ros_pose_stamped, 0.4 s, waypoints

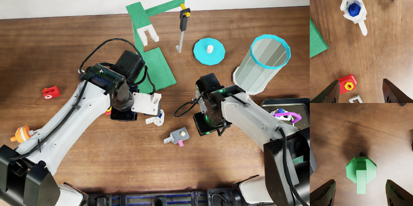R 229 -174 53, -1 -1 -100, 27 -96 0, 54. L 264 75 163, 9 -13 -99, -99 11 -10, 47. Camera -1 5 890, 36 0 -93, -4 -100 -1
right_pose: {position: {x: 0.2294, y: -0.1735, z: 0.0525}, orientation: {x: 0.991, y: 0.137, z: -0.005, w: 0.002}}
right_gripper: {position: 0.0543}
left_pose: {position: {x: 0.2645, y: 0.0746, z: 0.1625}, orientation: {x: 0.662, y: -0.746, z: 0.078, w: 0.010}}
left_gripper: {position: 0.0471}

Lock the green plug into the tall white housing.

right_pose: {position: {x: 0.2338, y: -0.1728, z: 0.0405}, orientation: {x: 0.991, y: 0.134, z: 0.003, w: 0.003}}
left_pose: {position: {x: 0.2644, y: 0.0746, z: 0.1624}, orientation: {x: 0.662, y: -0.746, z: 0.078, w: 0.010}}
left_gripper: {position: 0.0483}
